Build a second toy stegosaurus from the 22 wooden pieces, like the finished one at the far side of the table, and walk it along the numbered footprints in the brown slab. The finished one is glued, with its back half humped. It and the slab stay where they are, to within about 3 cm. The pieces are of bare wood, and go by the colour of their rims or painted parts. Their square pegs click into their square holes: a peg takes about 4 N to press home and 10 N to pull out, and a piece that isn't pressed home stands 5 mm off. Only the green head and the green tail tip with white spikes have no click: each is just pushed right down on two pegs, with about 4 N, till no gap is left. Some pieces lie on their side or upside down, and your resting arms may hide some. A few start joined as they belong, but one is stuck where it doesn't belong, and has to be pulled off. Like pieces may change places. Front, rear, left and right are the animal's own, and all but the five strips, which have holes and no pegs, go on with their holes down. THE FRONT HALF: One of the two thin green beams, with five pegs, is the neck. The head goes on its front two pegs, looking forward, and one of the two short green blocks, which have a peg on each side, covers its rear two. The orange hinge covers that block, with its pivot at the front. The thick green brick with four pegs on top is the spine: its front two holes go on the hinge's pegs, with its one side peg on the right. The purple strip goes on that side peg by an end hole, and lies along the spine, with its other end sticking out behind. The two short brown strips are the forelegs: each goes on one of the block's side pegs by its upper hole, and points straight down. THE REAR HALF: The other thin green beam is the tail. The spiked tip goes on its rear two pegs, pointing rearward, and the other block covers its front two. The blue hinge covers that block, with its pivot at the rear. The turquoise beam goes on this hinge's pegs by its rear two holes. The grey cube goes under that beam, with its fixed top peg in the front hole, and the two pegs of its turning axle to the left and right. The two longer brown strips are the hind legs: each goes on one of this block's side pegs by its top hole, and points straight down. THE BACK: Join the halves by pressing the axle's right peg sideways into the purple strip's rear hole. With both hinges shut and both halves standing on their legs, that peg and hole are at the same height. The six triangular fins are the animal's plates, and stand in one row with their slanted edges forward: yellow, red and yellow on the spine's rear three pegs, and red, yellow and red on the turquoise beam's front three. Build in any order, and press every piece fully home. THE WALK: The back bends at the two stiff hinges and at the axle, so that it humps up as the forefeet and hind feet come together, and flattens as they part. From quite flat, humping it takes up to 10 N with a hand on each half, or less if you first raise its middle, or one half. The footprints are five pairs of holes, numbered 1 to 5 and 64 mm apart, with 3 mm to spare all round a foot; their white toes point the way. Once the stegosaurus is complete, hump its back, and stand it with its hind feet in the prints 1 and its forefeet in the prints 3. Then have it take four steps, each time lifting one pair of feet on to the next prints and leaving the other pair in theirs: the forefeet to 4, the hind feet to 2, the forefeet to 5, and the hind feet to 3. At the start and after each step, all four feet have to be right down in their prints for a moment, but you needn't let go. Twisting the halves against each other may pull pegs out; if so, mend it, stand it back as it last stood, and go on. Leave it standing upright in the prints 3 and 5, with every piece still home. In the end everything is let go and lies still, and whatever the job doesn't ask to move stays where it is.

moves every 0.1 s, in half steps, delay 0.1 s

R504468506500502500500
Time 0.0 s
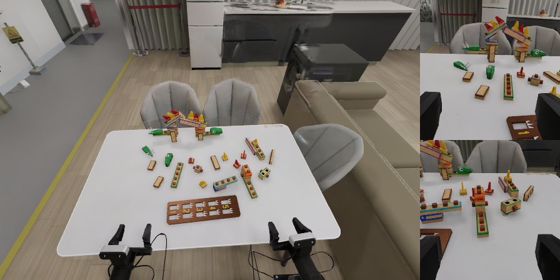C546 R568683317482516597598503518080 L431678312501507600600498499081

R507436514502506500500
R510394531504508500463
R512364543508510498463
R511352559512510497477
